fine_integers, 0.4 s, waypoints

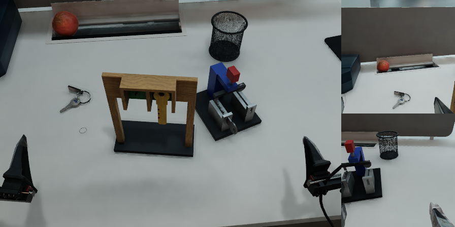R 243 -275 133, 98 14 -16, 14 -99 -3, 88. L 245 270 201, 98 -17 10, -17 -99 -3, 88. Camera -34 28 611, 60 -5 -80, -8 -100 0
24312,-27530,13263,-23051,-1271,-19621,8780,24523,26966,20132,20333,-2077,22439,8780

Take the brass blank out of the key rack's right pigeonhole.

23993,-26141,14185,-23853,-2178,-18202,3323,25070,22634,19547,20849,-2034,21935,3536
